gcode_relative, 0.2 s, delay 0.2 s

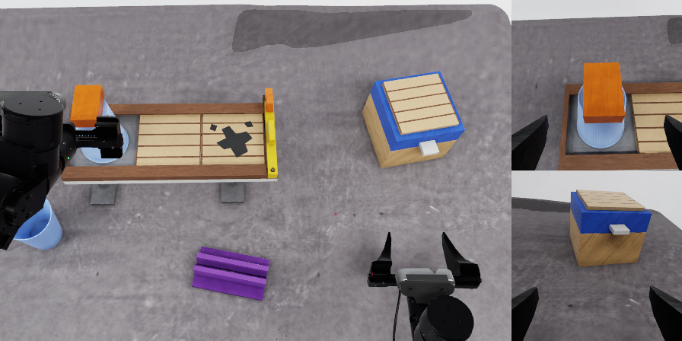R 237 -332 112, 97 -13 -21, -11 -99 10, 88. L 393 206 270, 79 -5 -61, -6 -100 0, 88. Camera -13 -14 928, 43 -6 -90, -6 -100 4

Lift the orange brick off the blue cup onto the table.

T2 G91 G1 X-1.1 Y0.7 Z-0.6 A0.2 B0.0 C-0.1 S87.8
